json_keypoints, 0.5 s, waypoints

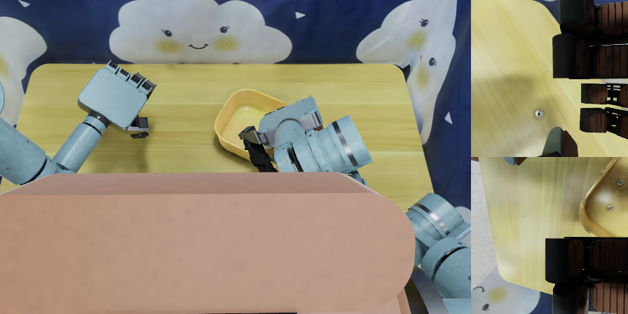R 350 -133 137, -58 -31 -76, -78 47 41, 144, tips -78 -43 124, -125 -203 92, -100 -217 86, -14 -81 61, 5 -92 53. L 499 197 96, 15 27 -95, 99 -9 13, 20, tips -72 82 100, -70 109 105, -48 122 106, -12 82 61, 8 92 53. Camera 8 -14 846, 44 -2 -90, -1 -100 1
{"right": {"points": [419.3, -96.8, 227.5, 413.8, -172.4, 103.3, 285.5, -94.5, 170.4], "thumb": [-78.2, -42.5, 123.7], "index": [-125.1, -203.4, 92.1], "middle": [-100.5, -217.0, 86.4], "ring": [-14.1, -81.3, 61.4], "little": [5.4, -92.1, 52.7]}, "left": {"points": [480.3, 165.2, 210.5, 518.4, 195.4, 98.9, 478.9, 199.1, 93.6], "thumb": [-72.1, 82.2, 100.5], "index": [-69.7, 108.6, 105.0], "middle": [-47.9, 121.7, 105.8], "ring": [-12.1, 82.3, 60.8], "little": [8.3, 91.5, 52.7]}}

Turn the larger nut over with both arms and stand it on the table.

{"right": {"points": [419.3, -96.8, 227.7, 414.0, -172.4, 103.4, 285.5, -94.3, 170.6], "thumb": [-78.6, -42.7, 123.7], "index": [-125.5, -204.0, 91.6], "middle": [-100.6, -217.3, 86.0], "ring": [-14.1, -81.4, 61.6], "little": [5.4, -92.1, 52.8]}, "left": {"points": [478.5, 161.7, 202.0, 517.6, 193.8, 91.3, 476.5, 196.7, 85.4], "thumb": [-72.1, 82.5, 100.1], "index": [-69.6, 108.4, 104.9], "middle": [-47.9, 121.7, 105.7], "ring": [-12.1, 82.5, 61.1], "little": [8.3, 91.6, 53.0]}}
